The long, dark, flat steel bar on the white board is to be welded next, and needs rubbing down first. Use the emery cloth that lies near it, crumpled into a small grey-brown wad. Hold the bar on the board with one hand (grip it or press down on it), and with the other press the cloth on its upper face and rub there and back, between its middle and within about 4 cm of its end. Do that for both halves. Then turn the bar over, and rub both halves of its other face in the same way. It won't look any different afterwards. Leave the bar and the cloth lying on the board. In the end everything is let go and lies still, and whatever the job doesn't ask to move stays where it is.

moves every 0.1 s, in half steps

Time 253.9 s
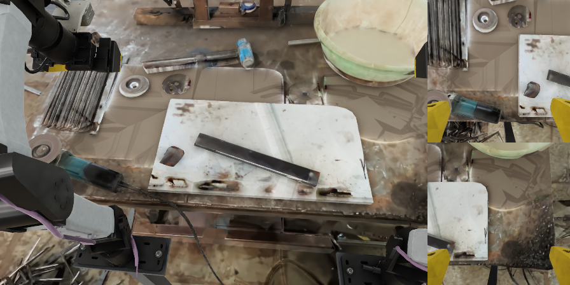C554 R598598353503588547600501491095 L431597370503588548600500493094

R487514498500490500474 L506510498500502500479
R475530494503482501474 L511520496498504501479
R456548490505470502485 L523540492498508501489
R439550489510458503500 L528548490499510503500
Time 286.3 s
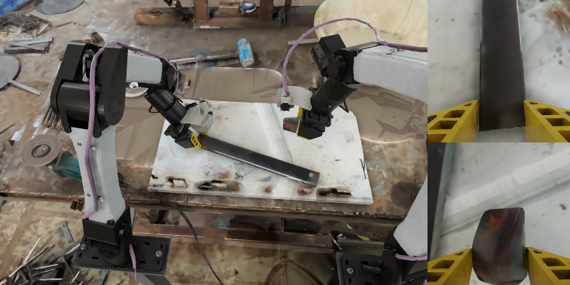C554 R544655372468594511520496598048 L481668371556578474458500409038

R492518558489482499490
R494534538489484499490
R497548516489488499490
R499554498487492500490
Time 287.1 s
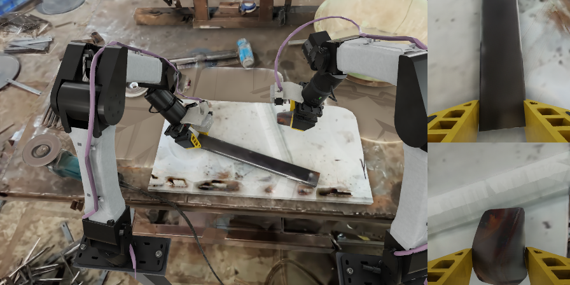C554 R543662382468594507512497599048 L481668371556578474458500409038

R502542489492500503490
R503546484490500501490
R504548482490500501490
R502548482490500501490
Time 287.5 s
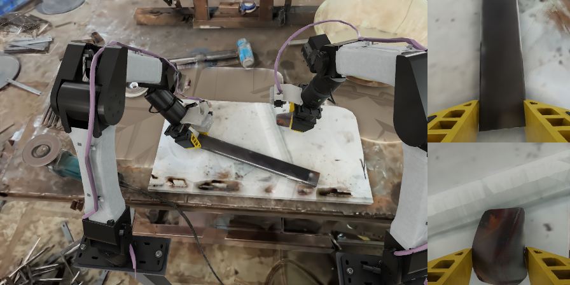C554 R543664382467594508512496599048 L481668371556578474458500409038

R502542482490500501490
R503534484490500501490
R503530484490500501490
R502528482487500500490
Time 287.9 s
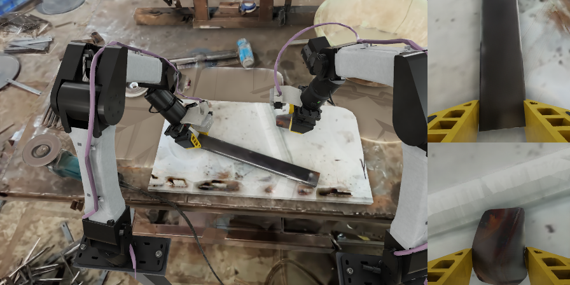C554 R543666383467594508512496599048 L481668371556578474458500409038

R504530482487500500490
R504528482487500500490
R503522484492500501490
R502514489494500500490
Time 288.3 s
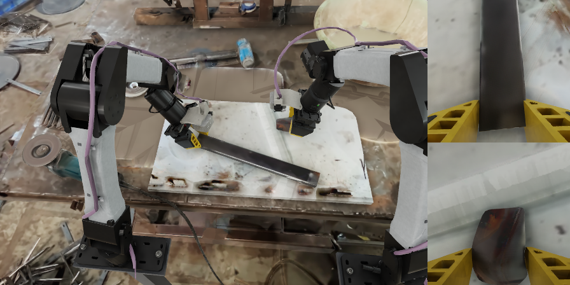C554 R543669381467594505512499599048 L481668371556578474458500409038

R501506491
hold
hold
hold
R501494497500500500521 L500494500500500500535
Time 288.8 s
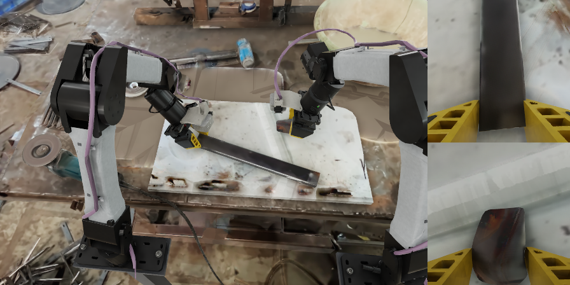C554 R543669381467594504512500599049 L481668371556578474458500409039

R499488498500500500521 L500490500500500500535
R496464495497508491519 L498478501501494502530
R493442492494518481500 L498466505503490503500
R477428482495526472500 L494448508504480505500
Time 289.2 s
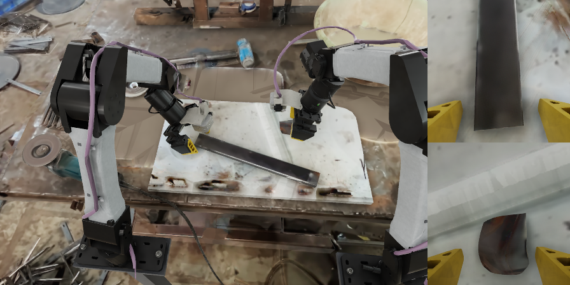C554 R543667380470595501515503599068 L481668370555579473460496409071

R462426469495530468500 L491428510506474506500
R451444449496528470500 L489424510508474504500
R451458443499528473500 L486432507506474504500
R452468447502528474500 L480446505504474505500
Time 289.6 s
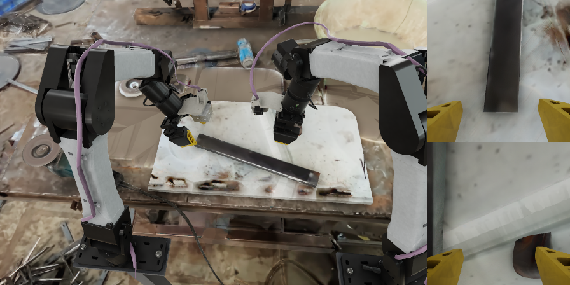C554 R532662372482598498524506597068 L480659372555581481470498405071

R471474465506524481500 L482464504501480504500
R471480464504524482500 L480464505503480503500
R465480461506524481500 L477462506503480503500
R454478452506524481500 L472456510506478504500
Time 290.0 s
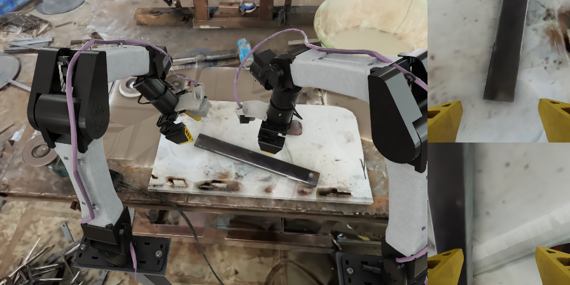C554 R525662364490599497531506595068 L477656372554583484478496402071

R464478464507518485500 L477460508507482502500
R462488464506520485500 L474456509507480502500
R462498469507522485500 L468454511508478504500
R469500477507520485500 L470456510508480504500
